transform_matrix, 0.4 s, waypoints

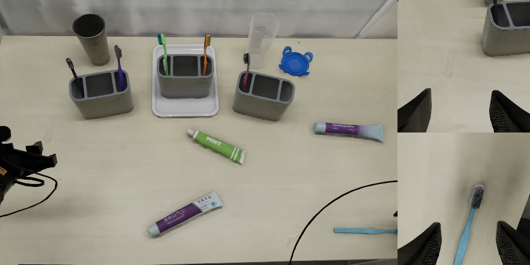R 160 -541 65, 2 -1 -100, -97 -26 -2, 50. L 269 332 196, 72 8 -69, 11 -99 0, 50. Camera 0 -8 879, 43 -3 -90, 2 -100 5
right matrix: 0.257 -0.966 0.022 0.160 -0.966 -0.258 -0.012 -0.541 0.017 -0.019 -1.000 0.065; gripper: 0.050
left matrix: 0.691 0.107 0.715 0.269 0.076 -0.994 0.076 0.332 0.719 0.002 -0.695 0.196; gripper: 0.050

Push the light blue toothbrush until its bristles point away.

right matrix: 0.246 -0.969 0.007 0.154 -0.969 -0.246 0.003 -0.541 -0.001 -0.008 -1.000 0.058
left matrix: 0.698 0.104 0.708 0.269 0.073 -0.995 0.074 0.332 0.712 0.000 -0.702 0.194
